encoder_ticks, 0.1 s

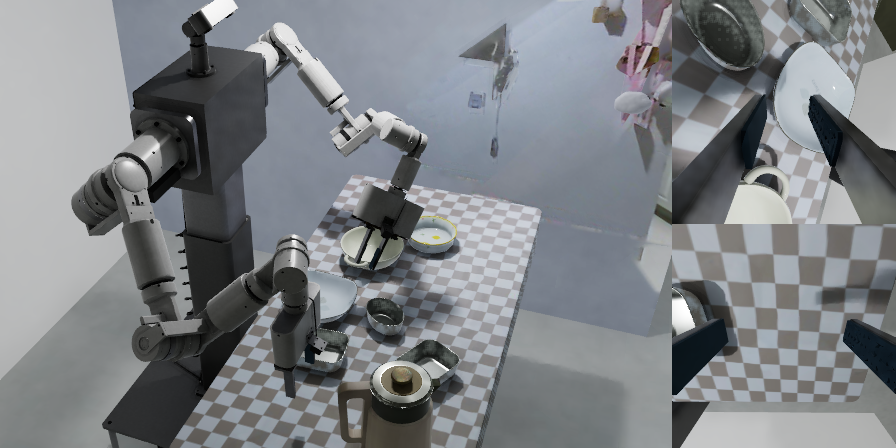R joints -49 56 79 -102 47 131 21, 413 -427 128, 3 0 -100, -1 -100 0, 94. L joints -137 -99 143 -70 -63 83 0, 415 -3 117, -23 -57 -79, -78 -38 49, 34. Camera 872 -1471 1280, -28 78 -56, 94 34 0
1488,2683,2951,889,2577,3544,2289,94,488,917,3672,1249,1328,2997,2046,34

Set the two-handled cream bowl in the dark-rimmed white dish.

1488,2683,2951,889,2577,3544,2289,94,481,923,3669,1240,1323,3006,2044,34
